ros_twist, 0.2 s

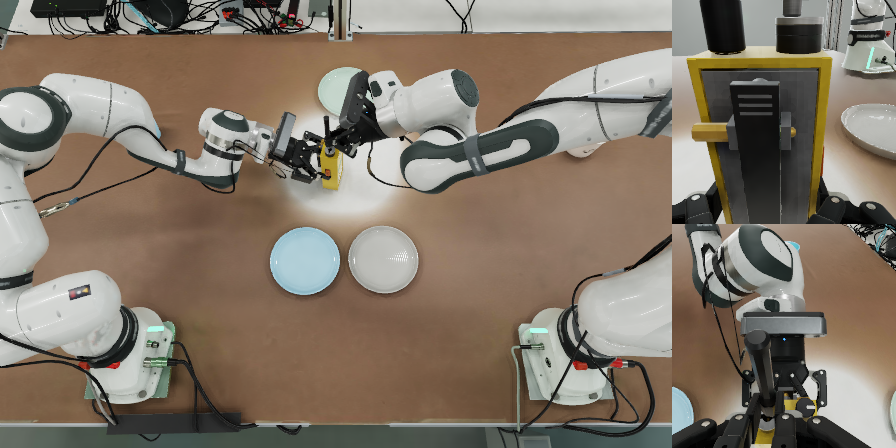R 432 33 242, 18 68 -71, 97 -23 3, 17. L 451 38 75, -22 -93 -31, -97 23 -1, 71. Camera -91 17 1055, 35 1 -94, 0 -100 -1

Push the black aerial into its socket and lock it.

right_twist: {linear: {x: 0.000, y: 0.000, z: 0.000}, angular: {x: 0.00, y: 0.00, z: 0.00}}
right_gripper: {position: 0.000}
left_twist: {linear: {x: 0.000, y: 0.000, z: 0.000}, angular: {x: 0.00, y: 0.00, z: 0.00}}
left_gripper: {position: 0.031}
